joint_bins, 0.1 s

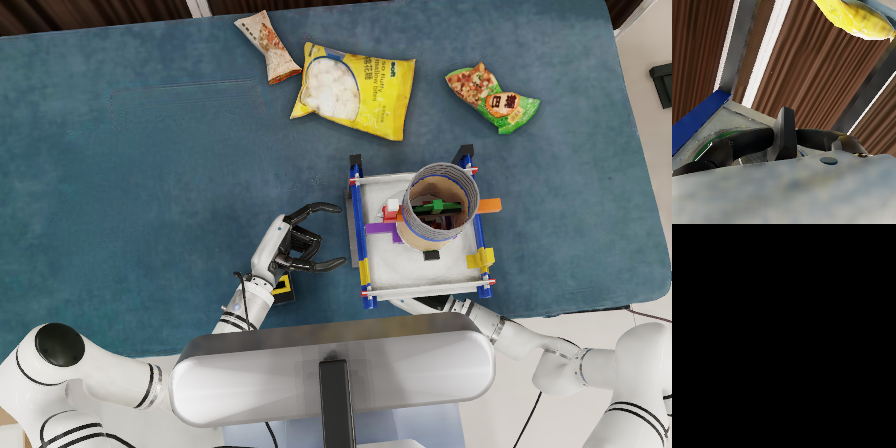R joints 30 -88 -3 -74 -115 67 -133, 385 -166 139, 98 -9 18, 16 91 -38, 16, tips 2 102 114, -13 118 145, -18 69 92, -34 75 80, -50 77 69. L joints -66 -88 -6 -115 37 75 -42, 379 -29 251, 4 -96 26, 96 -3 -27, 80, tips 2 81 134, 15 150 146, 21 69 88, 37 74 78, 53 78 69. Camera 199 -6 1119, 22 -3 -97, -11 -99 0

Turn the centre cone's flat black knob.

122 124 133 122 135 123 114 12 128 128 128 128 128 128 128 128 128 128 128 128 128 128 128 132 123 131 137 133 123 123 212 128 128 128 128 128 128 128 128 128 128 128 128 128 128 128
